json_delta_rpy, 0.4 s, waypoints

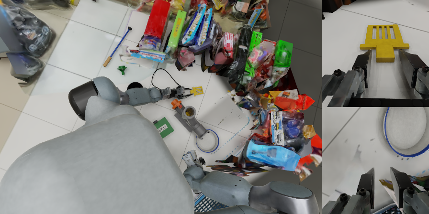R 231 -212 139, 32 -3 -95, 94 -8 32, 23. L 456 181 10, 87 -32 -37, -34 -94 0, 37. Camera 109 29 1191, 8 14 -99, 86 -51 0

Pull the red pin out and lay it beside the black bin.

{"right": {"position": {"x": 0.0, "y": 0.2, "z": 0.0}, "grip": 0.23}, "left": {"position": {"x": -1.2, "y": -1.1, "z": 1.1}, "rotation": {"roll": -0.5, "pitch": 0.1, "yaw": -0.4}, "grip": 0.39}}
